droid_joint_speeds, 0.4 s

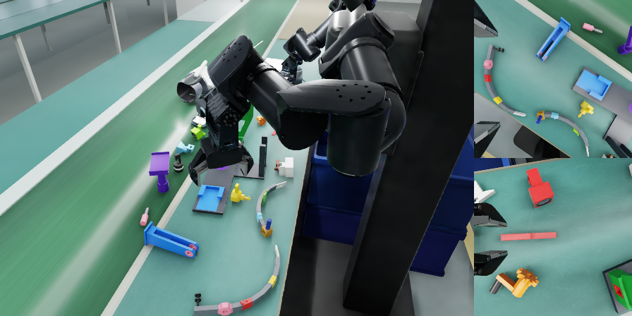R joints 66 -79 -20 -122 -9 27 35, 222 -399 69, 7 20 -98, 97 -24 2, 35. L joints 51 80 47 -149 35 86 -48, 259 370 263, 6 -9 -99, -82 -58 0, 107. Camera 52 989 788, 21 -79 -57, -97 -26 0

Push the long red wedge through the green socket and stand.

[0.03, -0.02, -0.02, 0.03, 0.03, -0.05, 0.04, 0.66, 0.00, 0.00, 0.00, 0.00, 0.00, 0.00, 0.00, 0.00]
